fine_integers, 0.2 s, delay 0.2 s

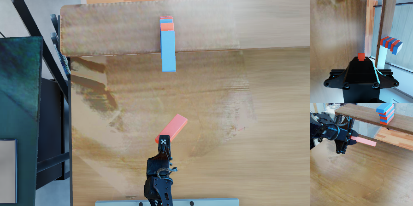R 297 3 180, 79 -3 -61, 61 5 79, 15. Camera 352 1 845, 5 4 -100, 0 -100 -4
29727,308,18039,16347,16887,7772,1453

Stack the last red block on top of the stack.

32754,-267,22368,14024,16420,10858,0
